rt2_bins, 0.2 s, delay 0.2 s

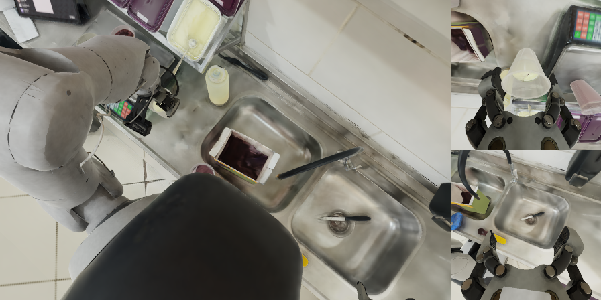R 252 -448 242, 76 31 -58, 38 -93 0, 121. L 269 351 196, 2 1 -100, -19 98 0, 85. Camera 182 22 936, 13 11 -99, 64 -77 0

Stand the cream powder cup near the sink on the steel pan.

0 128 128 128 128 128 128 0 131 136 130 127 128 132 119
